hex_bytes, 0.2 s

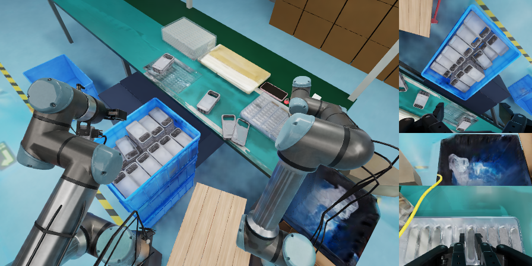R 554 975 657, 25 94 -24, -71 0 -71, 20. L -293 618 465, 4 88 48, -100 1 6, 88. Camera 1039, 2 84 55, 100 -3 0

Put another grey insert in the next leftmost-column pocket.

7F2808813800800800C52800800800800800800000
